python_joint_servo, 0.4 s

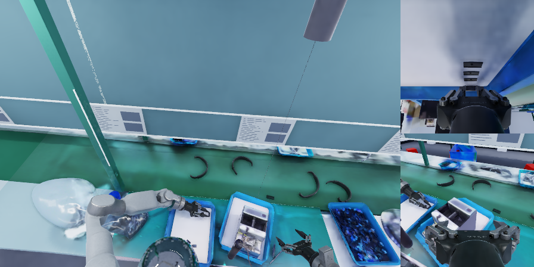R joints -144 48 112 121 54 -31 -50, 297 -458 275, 75 32 -58, 39 -92 0, 102. L joints -1 -56 79 -77 121 6 -30, 466 -101 20, 0 -84 -54, 100 0 0, 25. Camera -80 -56 1272, 70 3 -71, 7 -100 3
right.servo_j([-2.505, 0.836, 1.947, 2.120, 0.949, -0.534, -0.875])
right.gripper.move(0.102)
left.servo_j([-0.014, -0.984, 1.377, -1.348, 2.116, 0.105, -0.522])
left.gripper.move(0.025)

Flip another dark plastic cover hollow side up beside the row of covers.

left.servo_j([-0.011, -0.985, 1.377, -1.347, 2.116, 0.105, -0.521])
left.gripper.move(0.039)
